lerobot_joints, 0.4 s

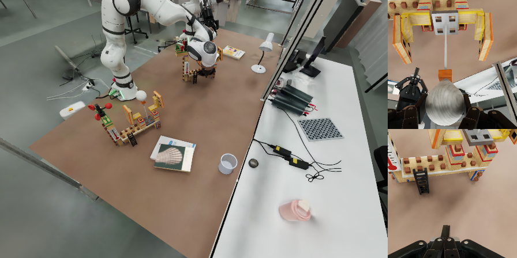R joints 29 18 -8 -114 43 124 -134, 517 -203 171, -17 51 -84, 80 58 19, 0. L joints -23 -4 -24 -131 38 171 140, 439 27 360, 58 -44 -69, 65 76 6, 56. Camera 865 -1173 860, -23 55 -80, 89 46 6
{"right_j1.pos": 28.6, "right_j2.pos": 17.7, "right_j3.pos": -8.0, "right_j4.pos": -114.3, "right_j5.pos": 43.1, "right_j6.pos": 124.2, "right_j7.pos": -134.2, "right_grip.pos": 0, "left_j1.pos": -23.4, "left_j2.pos": -4.1, "left_j3.pos": -24.1, "left_j4.pos": -131.0, "left_j5.pos": 38.5, "left_j6.pos": 171.4, "left_j7.pos": 140.0, "left_grip.pos": 63}

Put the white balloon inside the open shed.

{"right_j1.pos": 28.6, "right_j2.pos": 17.7, "right_j3.pos": -8.0, "right_j4.pos": -114.3, "right_j5.pos": 43.1, "right_j6.pos": 124.2, "right_j7.pos": -134.2, "right_grip.pos": 0, "left_j1.pos": -22.2, "left_j2.pos": 1.0, "left_j3.pos": -24.4, "left_j4.pos": -129.5, "left_j5.pos": 49.0, "left_j6.pos": 173.3, "left_j7.pos": 131.6, "left_grip.pos": 18}
